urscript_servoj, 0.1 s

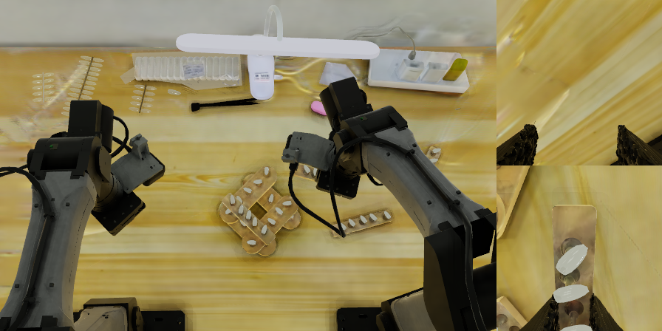R joints 18 92 57 -51 -7 -56, 259 -126 59, 3 12 -99, 96 -28 -1, 21. L joints 1 74 55 -72 0 46, 196 234 112, -1 0 -100, -71 -70 1, 54. Camera 1 22 967, 30 0 -96, -1 -100 0
servoj([0.3105, 1.6049, 0.9864, -0.8888, -0.1158, -0.9743]) # right
rq_move(198) # right
servoj([0.0172, 1.2934, 0.9659, -1.2509, 0.0016, 0.7957]) # left
rq_move(110) # left

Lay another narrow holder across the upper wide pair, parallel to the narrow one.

servoj([0.4599, 1.5117, 0.9666, -0.9350, -0.0723, -0.6307]) # right
rq_move(229) # right
rq_move(108) # left
